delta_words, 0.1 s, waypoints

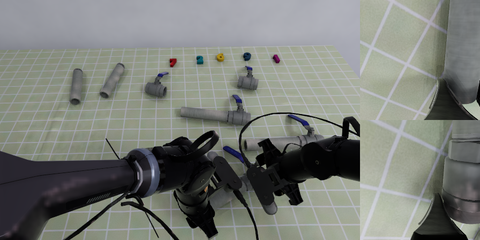R 190 527 244, -18 92 33, -40 -38 83, 43. L 21 521 157, 7 100 2, 46 -2 -89, 32. Camera 551, -2 78 62, 100 2 0

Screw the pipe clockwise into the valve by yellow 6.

R right 0 tipaway 0 close 12 L right 9 up 3 away 3 tipaway 25 tipleft 9 close 11
